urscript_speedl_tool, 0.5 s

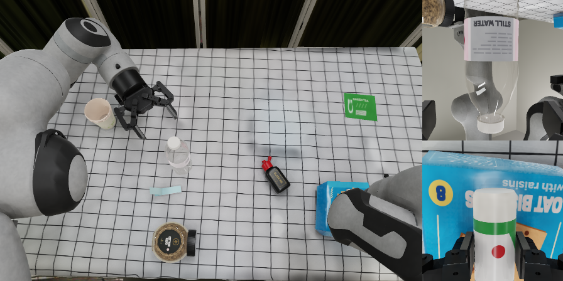R 366 793 97, 0 100 1, -100 0 2, 31. L -132 692 288, 59 14 -79, 80 0 60, 85. Camera 862, 0 94 34, 100 0 0

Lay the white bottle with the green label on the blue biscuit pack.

speedl(in_tool([-0.001, -0.001, 0.001, 0.00, 0.00, 0.00]), a=5) # right
rq_move(255) # right
speedl(in_tool([0.000, 0.000, 0.000, 0.00, 0.00, 0.00]), a=5) # left
rq_move(0) # left
